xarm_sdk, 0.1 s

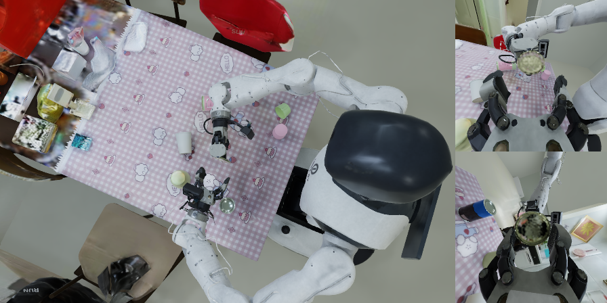R 413 49 258, -40 91 10, 26 0 97, 68. L 409 108 260, 0 -100 -1, -97 -1 26, 93. Camera 328 175 1388, 6 -14 -99, -92 -38 -1
right.set_servo_cartesian([413.4, 49.0, 258.4, 83.9, -13.6, -154.6])
right.set_gripper_position(478)
left.set_servo_cartesian([409.5, 108.2, 259.9, 91.6, -75.1, -1.3])
left.set_gripper_position(657)

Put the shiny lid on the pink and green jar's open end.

right.set_servo_cartesian([413.6, 49.0, 258.8, 84.0, -13.5, -154.6])
right.set_gripper_position(193)
left.set_servo_cartesian([410.0, 94.9, 260.1, 91.1, -75.2, -0.6])
left.set_gripper_position(650)
